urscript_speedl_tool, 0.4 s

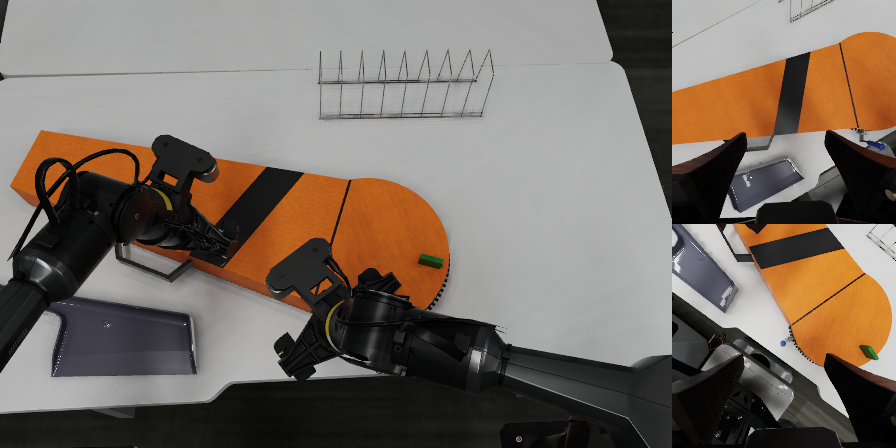R 6 722 180, -19 95 25, 77 -1 63, 99. L -172 725 311, 16 92 35, 91 1 -43, 99. Camera 908, 2 92 40, 100 -2 0

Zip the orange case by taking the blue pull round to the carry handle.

speedl(in_tool([0.002, 0.001, 0.000, 0.00, 0.00, 0.00]), a=5) # right
rq_move(0) # right
speedl(in_tool([-0.003, -0.001, -0.003, 0.00, -0.01, 0.00]), a=5) # left
rq_move(0) # left
